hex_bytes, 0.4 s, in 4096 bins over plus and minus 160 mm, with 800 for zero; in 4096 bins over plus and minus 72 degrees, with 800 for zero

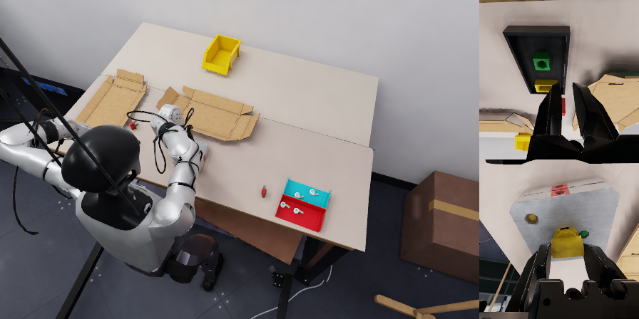R -175 873 554, 24 96 -11, 42 0 91, 35. L -450 888 579, 15 93 33, -93 2 37, 13. Camera 937, 0 86 50, 100 0 0

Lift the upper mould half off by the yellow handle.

6FC8086BE8057FF7F8C07800800800800800800D52
